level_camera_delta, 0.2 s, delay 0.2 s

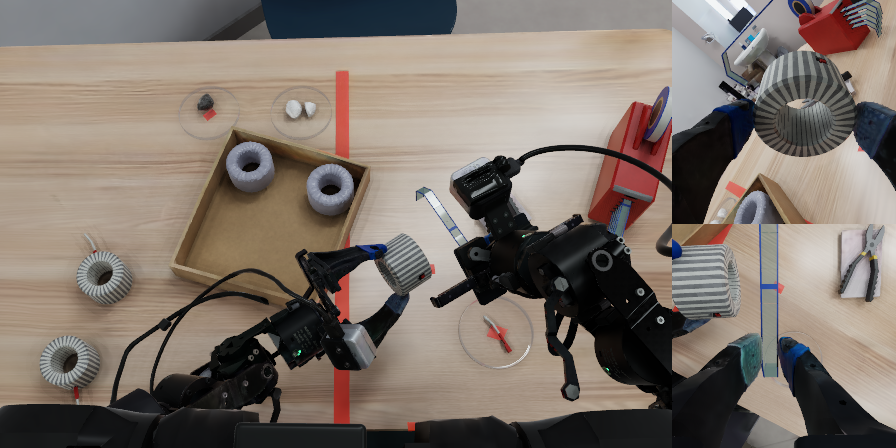R 126 669 249, -24 89 39, 86 1 51, 10. L 42 730 249, 83 0 55, 39 71 -59, 62. Camera 865, -3 92 39, 100 3 0

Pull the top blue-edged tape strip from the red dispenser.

R487499497502495500493 L500500500500500500484
